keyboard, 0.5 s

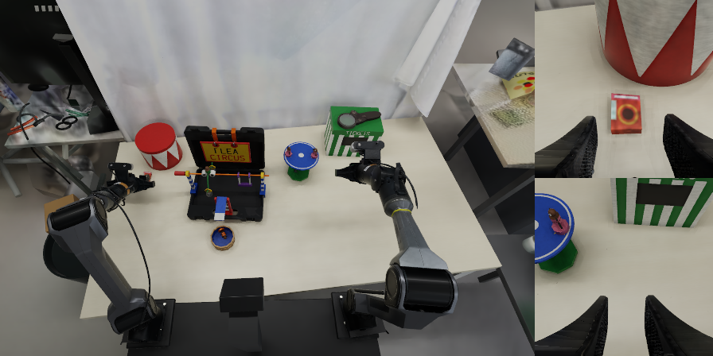R 279 717 493, 0 77 64, 100 0 1, 26. L -482 891 577, 2 64 77, 100 -1 -2, 49. Camera 950, 0 84 54, 100 0 0

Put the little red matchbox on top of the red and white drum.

L> a4 f22 w19 q1
